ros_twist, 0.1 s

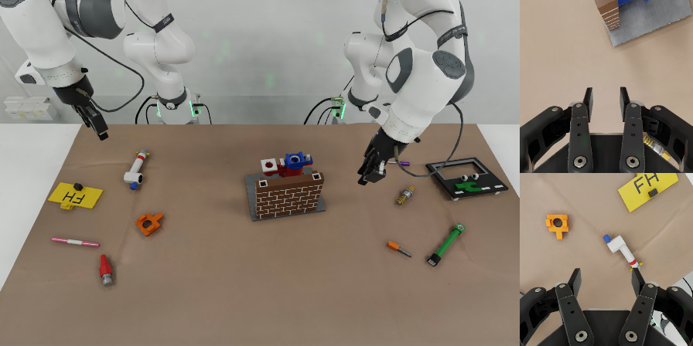R 481 -463 296, 0 -1 -100, -70 -72 1, 66. L 563 244 207, 5 -22 -97, -97 21 -10, 34. Camera 1058 -40 876, -60 1 -80, 0 100 1

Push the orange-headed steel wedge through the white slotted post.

right_twist: {linear: {x: 0.000, y: 0.000, z: 0.000}, angular: {x: 0.00, y: 0.00, z: 0.00}}
right_gripper: {position: 0.066}
left_twist: {linear: {x: 0.171, y: 0.193, z: -0.119}, angular: {x: 0.33, y: 0.01, z: -0.65}}
left_gripper: {position: 0.034}
